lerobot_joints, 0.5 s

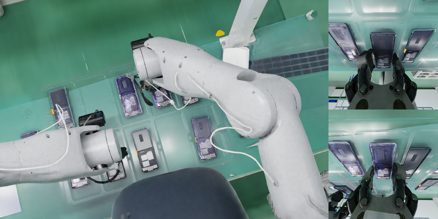R joints 19 -95 -57 -61 73 30 43, 467 -46 26, -1 0 -100, 8 -100 0, 50. L joints -24 -64 47 -116 -85 46 1, 287 128 42, 0 0 -100, 8 -100 0, 50. Camera 180 -2 1202, 18 -4 -98, -21 -98 0
{"right_j1.pos": 18.8, "right_j2.pos": -94.5, "right_j3.pos": -56.8, "right_j4.pos": -61.5, "right_j5.pos": 72.6, "right_j6.pos": 30.3, "right_j7.pos": 42.9, "right_grip.pos": 42, "left_j1.pos": -24.0, "left_j2.pos": -64.1, "left_j3.pos": 46.7, "left_j4.pos": -116.1, "left_j5.pos": -85.3, "left_j6.pos": 46.0, "left_j7.pos": 0.5, "left_grip.pos": 41}

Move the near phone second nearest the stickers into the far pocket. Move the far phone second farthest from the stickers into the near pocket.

{"right_j1.pos": 17.3, "right_j2.pos": -94.9, "right_j3.pos": -57.2, "right_j4.pos": -60.3, "right_j5.pos": 72.3, "right_j6.pos": 29.9, "right_j7.pos": 42.4, "right_grip.pos": 54, "left_j1.pos": -23.1, "left_j2.pos": -69.0, "left_j3.pos": 51.3, "left_j4.pos": -113.0, "left_j5.pos": -87.1, "left_j6.pos": 40.2, "left_j7.pos": 1.9, "left_grip.pos": 54}
